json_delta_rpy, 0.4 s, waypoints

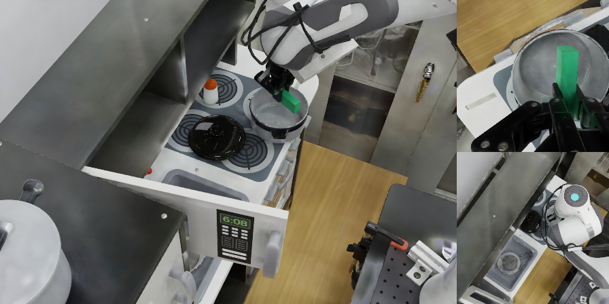R 462 -219 170, 0 0 -100, 44 90 0, 15. Camera 225 531 1034, 25 -53 -81, -90 -43 0

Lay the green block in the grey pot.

{"arm": {"position": {"x": 4.2, "y": 0.0, "z": -29.2}, "rotation": {"roll": 0.0, "pitch": 0.0, "yaw": 0.5}, "grip": 0.00}}
